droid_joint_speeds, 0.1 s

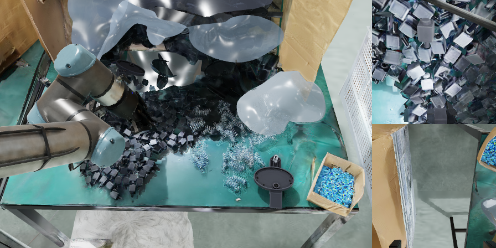R joints 44 -127 111 -96 -71 -41, 372 -542 411, 47 -1 -88, 2 100 0, 88. L joints 52 -69 114 -154 -106 38, 518 153 79, 9 -41 -91, 98 21 0, 16. Camera -1 -4 842, 56 7 -82, 4 -100 -5

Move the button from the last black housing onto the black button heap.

[0.00, 0.00, 0.00, 0.00, 0.00, 0.00, 0.00, 0.00, 0.07, 0.02, -0.08, 0.00, 0.00, 1.00]
